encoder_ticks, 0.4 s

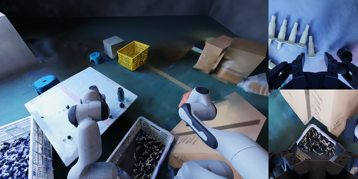R joints 1 -42 1 -154 -1 112 44, 326 -299 311, 0 -3 -100, -100 -5 0, 85. L joints 1 39 12 -104 -10 140 43, 621 449 26, -4 1 -100, -93 -36 3, 44. Camera -89 80 1114, 67 -1 -74, -2 -100 -1
2057,1575,2059,298,2038,3323,2551,85,2064,2492,2184,861,1934,3646,2535,44

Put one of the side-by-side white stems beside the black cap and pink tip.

2057,1575,2059,298,2038,3323,2551,85,2077,2502,2168,867,1919,3669,2542,44
